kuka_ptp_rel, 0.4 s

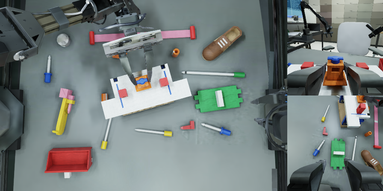R joints -8 -55 56 -179 -58 160, 25 -271 181, 5 51 -86, 97 18 16, 35. L joints 38 50 -17 -78 109 123, 105 4 136, -97 -25 0, -25 97 2, 28. Camera 24 -4 714, 7 0 -100, 0 -100 -1

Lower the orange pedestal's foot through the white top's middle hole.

R: GRIP(34.6)
L: PTP_REL {A1 -0.02, A2 0.90, A3 -0.06, A4 0.27, A5 -0.20, A6 0.85}
L: GRIP(0.0)
